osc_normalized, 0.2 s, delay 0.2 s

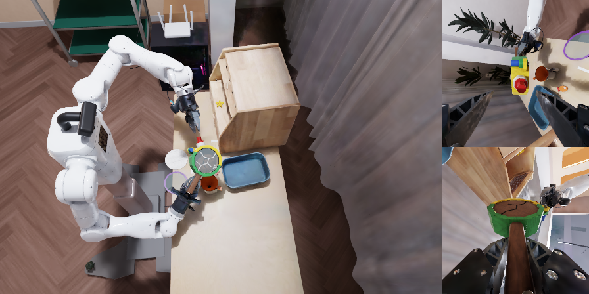R 410 -131 245, 58 62 53, -81 39 44, 24. L 433 77 340, 23 -86 -46, -26 40 -88, 77. Camera 472 -586 1431, 5 46 -89, 100 -9 1

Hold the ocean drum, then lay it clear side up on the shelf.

[0.004, 0.000, 0.003, 0.000, 0.000, 0.000, 1.00, 0.003, -0.001, 0.001, 0.000, 0.000, 0.000, -0.81]
